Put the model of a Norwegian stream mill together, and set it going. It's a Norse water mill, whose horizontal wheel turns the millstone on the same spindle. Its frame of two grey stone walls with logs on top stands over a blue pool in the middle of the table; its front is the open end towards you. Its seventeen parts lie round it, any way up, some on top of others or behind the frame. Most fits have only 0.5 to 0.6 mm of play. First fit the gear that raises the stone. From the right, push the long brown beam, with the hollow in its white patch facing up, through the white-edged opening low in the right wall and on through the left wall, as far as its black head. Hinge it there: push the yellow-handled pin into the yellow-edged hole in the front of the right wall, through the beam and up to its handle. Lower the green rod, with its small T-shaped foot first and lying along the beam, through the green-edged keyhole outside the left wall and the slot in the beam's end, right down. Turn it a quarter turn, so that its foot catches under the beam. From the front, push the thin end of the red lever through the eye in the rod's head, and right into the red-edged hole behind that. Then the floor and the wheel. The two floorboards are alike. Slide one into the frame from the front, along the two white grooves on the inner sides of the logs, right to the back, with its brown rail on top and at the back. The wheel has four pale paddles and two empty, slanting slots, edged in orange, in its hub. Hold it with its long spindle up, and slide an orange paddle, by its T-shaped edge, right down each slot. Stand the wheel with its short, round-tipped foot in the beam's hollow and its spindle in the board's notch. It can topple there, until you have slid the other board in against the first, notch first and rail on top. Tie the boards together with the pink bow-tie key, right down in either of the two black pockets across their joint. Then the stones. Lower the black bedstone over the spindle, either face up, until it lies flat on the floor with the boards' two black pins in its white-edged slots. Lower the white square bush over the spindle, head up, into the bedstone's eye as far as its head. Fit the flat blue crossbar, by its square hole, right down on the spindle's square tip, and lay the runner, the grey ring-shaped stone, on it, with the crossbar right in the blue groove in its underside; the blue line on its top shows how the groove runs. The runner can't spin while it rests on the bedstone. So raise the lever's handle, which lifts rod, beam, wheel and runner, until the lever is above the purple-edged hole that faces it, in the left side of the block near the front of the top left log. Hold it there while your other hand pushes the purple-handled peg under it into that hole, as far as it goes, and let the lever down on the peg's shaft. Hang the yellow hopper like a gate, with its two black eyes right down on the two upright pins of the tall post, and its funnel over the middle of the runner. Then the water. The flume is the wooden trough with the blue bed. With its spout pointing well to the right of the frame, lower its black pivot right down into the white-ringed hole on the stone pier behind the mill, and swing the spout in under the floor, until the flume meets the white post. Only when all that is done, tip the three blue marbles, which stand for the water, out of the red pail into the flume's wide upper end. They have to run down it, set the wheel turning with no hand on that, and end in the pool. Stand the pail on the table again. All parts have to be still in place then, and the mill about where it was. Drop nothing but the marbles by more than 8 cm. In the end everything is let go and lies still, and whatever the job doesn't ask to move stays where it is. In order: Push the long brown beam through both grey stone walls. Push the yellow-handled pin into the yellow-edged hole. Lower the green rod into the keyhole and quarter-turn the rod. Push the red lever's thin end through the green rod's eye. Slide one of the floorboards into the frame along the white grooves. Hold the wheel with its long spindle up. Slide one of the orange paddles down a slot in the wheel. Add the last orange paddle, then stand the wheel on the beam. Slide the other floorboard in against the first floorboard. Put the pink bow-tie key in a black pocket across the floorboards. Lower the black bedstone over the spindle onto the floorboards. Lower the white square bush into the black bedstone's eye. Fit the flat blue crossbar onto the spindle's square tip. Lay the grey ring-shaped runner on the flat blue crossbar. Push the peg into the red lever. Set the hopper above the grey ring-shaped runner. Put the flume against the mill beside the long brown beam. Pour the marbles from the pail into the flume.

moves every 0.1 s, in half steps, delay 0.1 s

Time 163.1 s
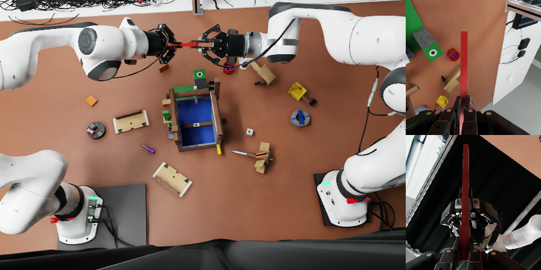C569 R486690402401487494498557418015e619630334 L477704412560564547500441581010e354631314

R501500498500500500486
R501500498500500500486
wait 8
L501500498500500500514
L501500498500500500511
L501500498500500500511
